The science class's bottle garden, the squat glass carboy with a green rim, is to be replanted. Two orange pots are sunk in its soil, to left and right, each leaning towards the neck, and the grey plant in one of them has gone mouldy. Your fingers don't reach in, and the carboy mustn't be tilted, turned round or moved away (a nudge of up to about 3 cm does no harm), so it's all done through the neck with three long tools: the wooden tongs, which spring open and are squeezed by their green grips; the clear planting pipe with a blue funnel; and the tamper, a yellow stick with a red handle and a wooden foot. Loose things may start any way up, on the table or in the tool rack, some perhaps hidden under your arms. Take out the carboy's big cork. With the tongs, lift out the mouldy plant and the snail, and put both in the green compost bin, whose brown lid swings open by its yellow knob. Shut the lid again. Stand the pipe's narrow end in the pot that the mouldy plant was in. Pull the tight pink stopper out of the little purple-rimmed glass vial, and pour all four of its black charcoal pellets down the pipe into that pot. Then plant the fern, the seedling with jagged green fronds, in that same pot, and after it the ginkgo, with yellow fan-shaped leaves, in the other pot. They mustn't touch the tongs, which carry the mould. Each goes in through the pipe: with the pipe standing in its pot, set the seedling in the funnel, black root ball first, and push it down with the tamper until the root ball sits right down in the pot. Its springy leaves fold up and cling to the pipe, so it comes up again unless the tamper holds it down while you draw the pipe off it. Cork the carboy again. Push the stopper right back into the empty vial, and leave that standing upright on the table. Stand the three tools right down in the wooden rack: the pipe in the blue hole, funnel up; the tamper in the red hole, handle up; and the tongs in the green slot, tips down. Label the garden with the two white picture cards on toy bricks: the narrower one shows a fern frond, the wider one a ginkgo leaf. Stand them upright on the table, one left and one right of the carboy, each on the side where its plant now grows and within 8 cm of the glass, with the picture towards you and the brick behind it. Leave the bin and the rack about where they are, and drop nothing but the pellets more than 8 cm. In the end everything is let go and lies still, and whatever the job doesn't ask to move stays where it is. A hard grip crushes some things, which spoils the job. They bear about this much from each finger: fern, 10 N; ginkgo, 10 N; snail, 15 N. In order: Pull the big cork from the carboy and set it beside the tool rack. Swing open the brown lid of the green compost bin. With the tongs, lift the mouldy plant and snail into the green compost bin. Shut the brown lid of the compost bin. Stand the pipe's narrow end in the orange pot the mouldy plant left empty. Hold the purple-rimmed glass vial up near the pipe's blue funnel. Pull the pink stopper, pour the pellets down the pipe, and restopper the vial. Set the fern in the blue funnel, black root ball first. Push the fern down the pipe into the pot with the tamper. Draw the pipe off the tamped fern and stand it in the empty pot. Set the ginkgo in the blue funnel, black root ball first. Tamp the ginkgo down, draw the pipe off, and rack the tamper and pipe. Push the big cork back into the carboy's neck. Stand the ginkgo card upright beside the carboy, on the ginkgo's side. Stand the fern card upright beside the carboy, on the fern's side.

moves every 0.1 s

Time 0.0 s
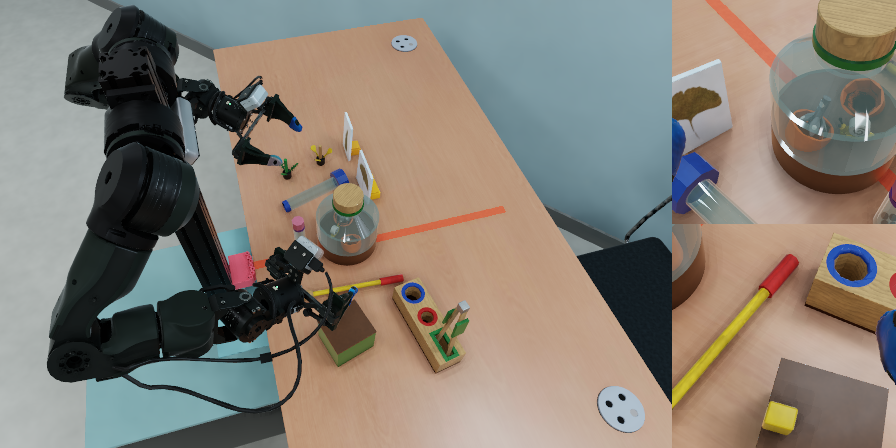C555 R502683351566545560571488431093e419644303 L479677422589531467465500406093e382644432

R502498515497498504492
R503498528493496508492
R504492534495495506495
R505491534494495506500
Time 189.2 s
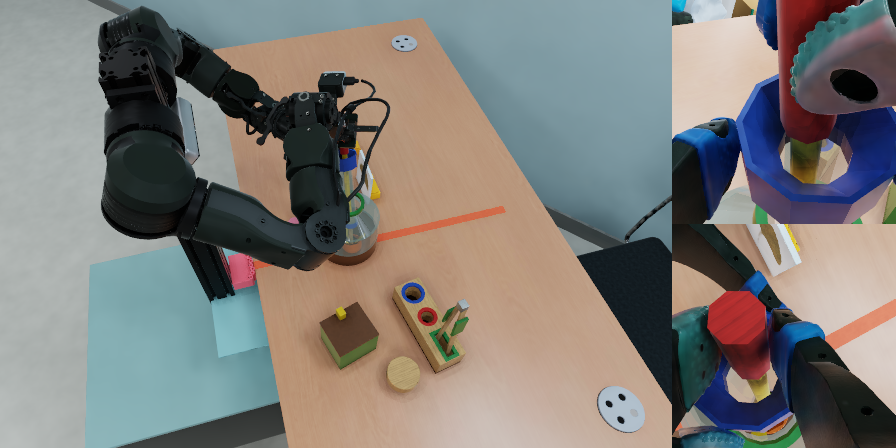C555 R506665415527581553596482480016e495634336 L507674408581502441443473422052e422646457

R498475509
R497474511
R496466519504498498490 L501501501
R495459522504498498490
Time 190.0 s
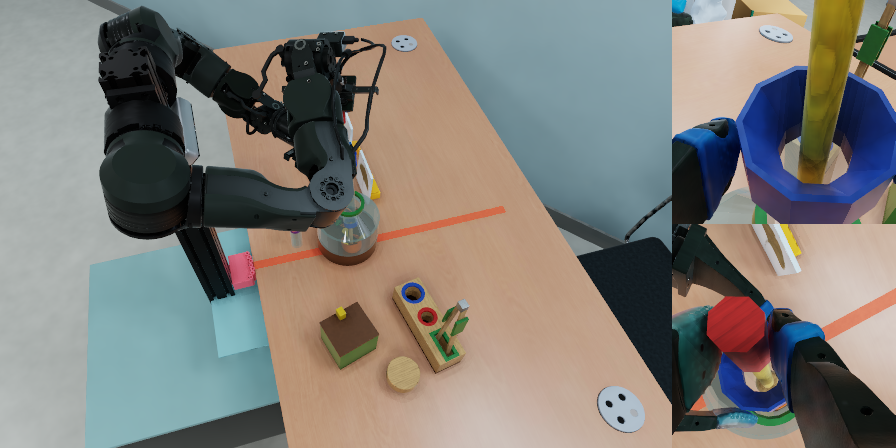C555 R504648421525585547596483479015e498622346 L507674408581502441444473422052e422646457

R497464518505498497490
R496466518504498497490
R494461520504499498490
R493452524505498497490e496462519
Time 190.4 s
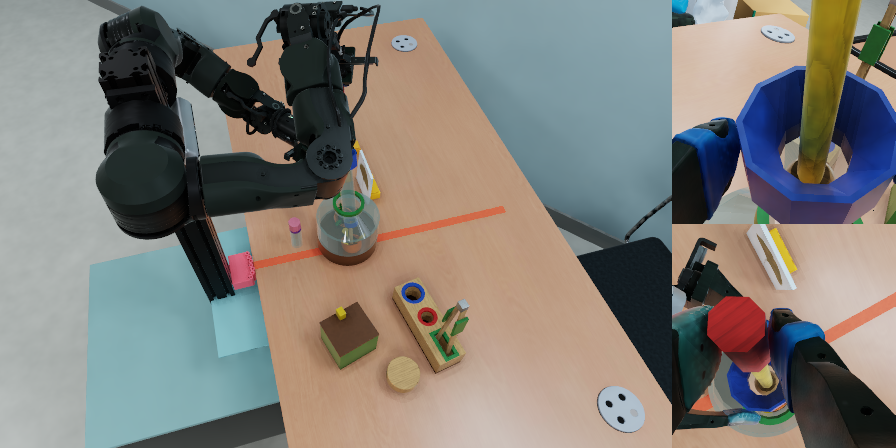C555 R503637425525585547596483479016e498613352 L507674408581502441444473422052e422646457

R495464519505498497490e497468511
R497465516504499496490
R495462517503498498490
R494464516504498497490
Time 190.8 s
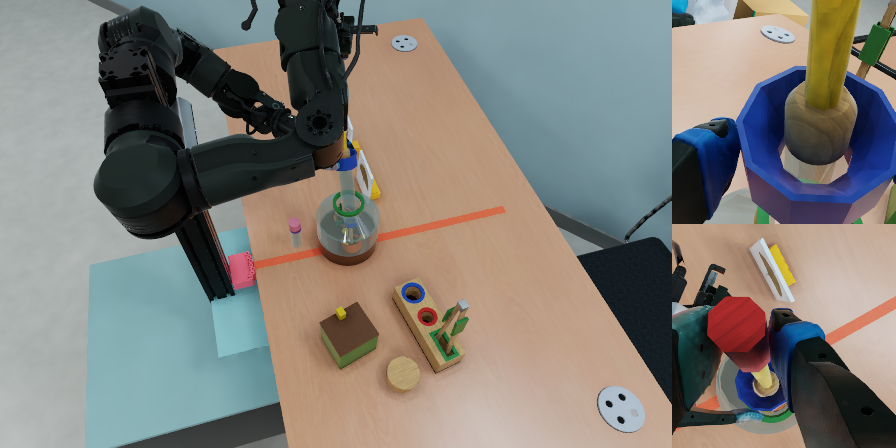C555 R503626429526584547596483478016e497604356 L507674408581502441444473422052e422646457

R496467511505498497490
R495470507504498498490
R498473502505500498490
R499478498506501497490e499485491
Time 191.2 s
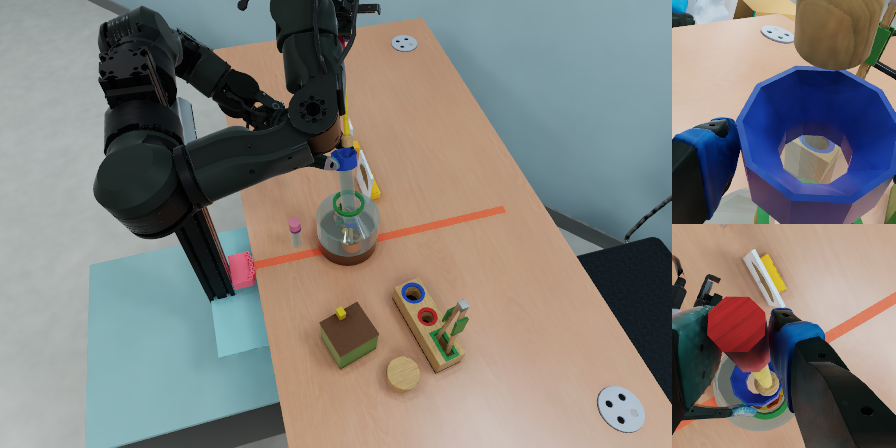C555 R503619429527584548596483476016e496599356 L507674408581502441444473422052e422646457

R506482487506504497490e503489480
R512480478507507495490
R512480474508508496490
R505483486506503496490
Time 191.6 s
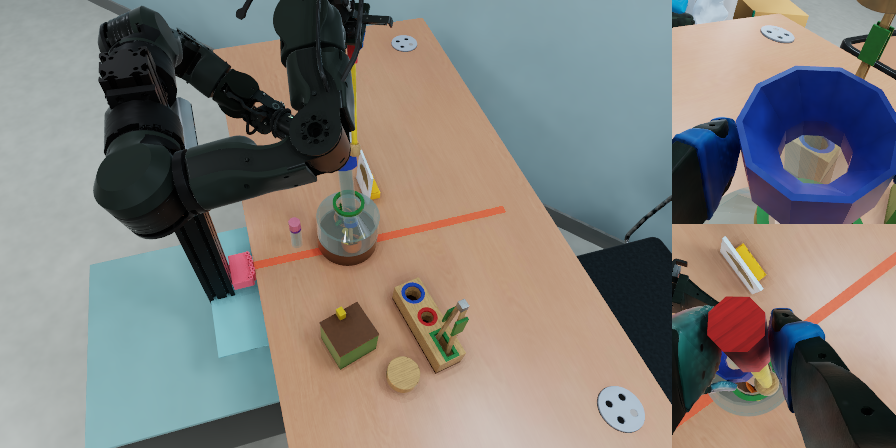C555 R509615418534581548592483464016e497597346 L507674408581502441444473422052e422646457

R506485486506503496490
R508486481507506496490
R514485473508509495490
R507488486507504495490
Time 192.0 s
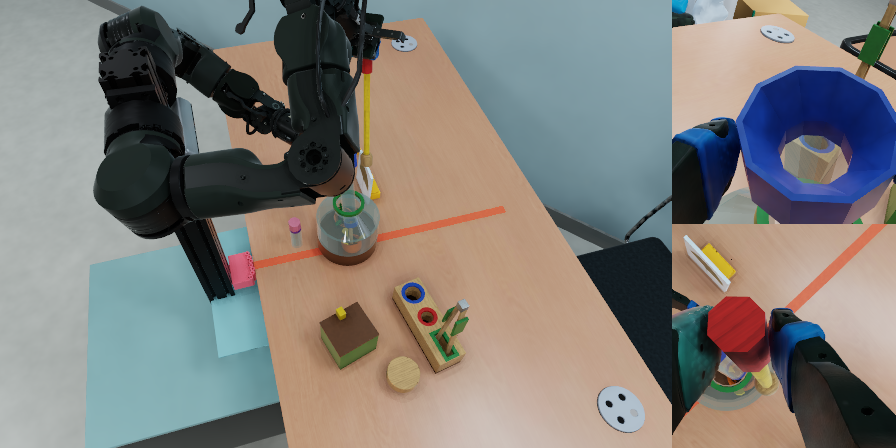C555 R515613408542578547586483453016e498598336 L507674408581502441444473422052e422646457

R506494486506503496490 L500492499503500500490
R508500481507505496490 L500484497506500501490
R514501474508508495490 L502478497506499500490
R507498487506504496490 L502483498503499499490
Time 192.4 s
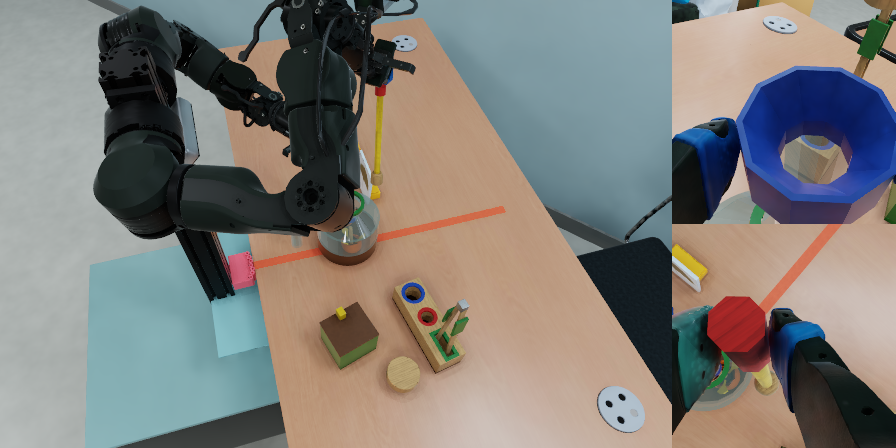C555 R520616398548575546580484442016e497602327 L507669407580507441444477421052e422643459

R506501489505503496490 L502486494506500501490
R508506485507504495490 L503486492510499503490
R512511477507507496490 L504478489511500501490
R506505489505503496490e494506483 L503484493507500500490
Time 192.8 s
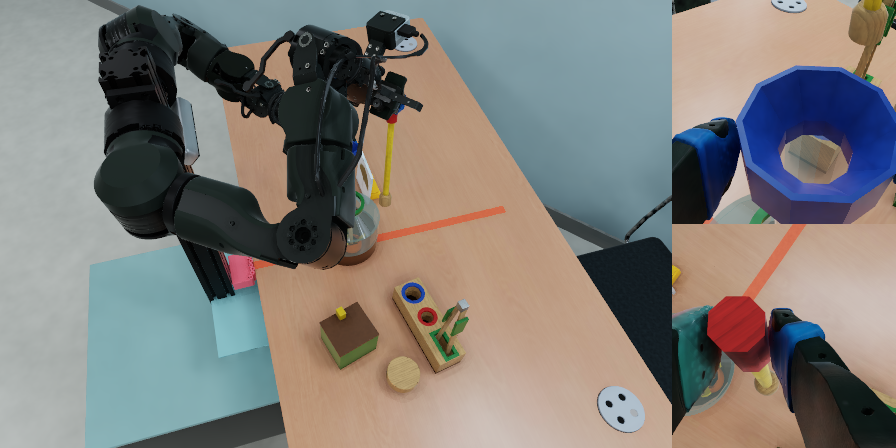C555 R525622389553572544574486434016e495607318 L507664404580517442444486418052e422641460

R506503490505503495490 L502485497504500500490
R510507485506505495490 L502486500504499501490
R513513478506507496490 L502481499504499500490
R507507489505504496490 L502486499
